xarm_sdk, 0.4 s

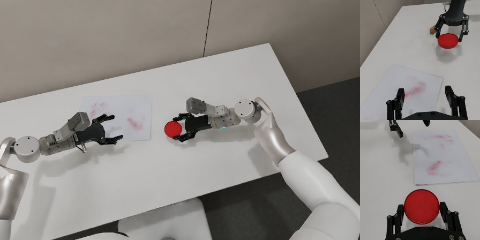R 437 -169 89, 21 84 -51, 97 -24 0, 64. L 481 38 121, 23 -88 -41, -97 -21 -9, 72. Camera 148 -105 827, 39 -10 -91, -25 -97 0
right.set_servo_cartesian([436.9, -169.2, 89.2, 179.6, -59.6, 76.2])
right.set_gripper_position(755)
left.set_servo_cartesian([480.6, 38.4, 121.0, -167.3, -65.4, -89.3])
left.set_gripper_position(850)

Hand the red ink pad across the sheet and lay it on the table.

right.set_servo_cartesian([440.0, -112.2, 94.7, 179.8, -59.8, 81.5])
right.set_gripper_position(620)
left.set_servo_cartesian([467.5, 33.8, 111.0, -173.2, -63.0, -89.8])
